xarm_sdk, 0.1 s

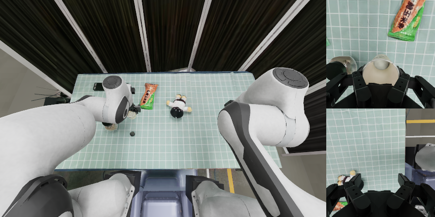R 322 -250 307, -4 0 -100, -100 -1 4, 85. L 408 222 133, 1 2 -100, 8 -100 -2, 63. Camera 142 10 876, 38 3 -93, 7 -100 0
right.set_servo_cartesian([322.2, -250.0, 307.2, 177.7, 0.2, -89.7])
right.set_gripper_position(849)
left.set_servo_cartesian([407.8, 222.3, 132.5, -178.7, -0.7, 4.8])
left.set_gripper_position(629)

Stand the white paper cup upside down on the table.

left.set_servo_cartesian([405.4, 217.8, 130.8, -180.2, 0.1, 4.3])
left.set_gripper_position(630)
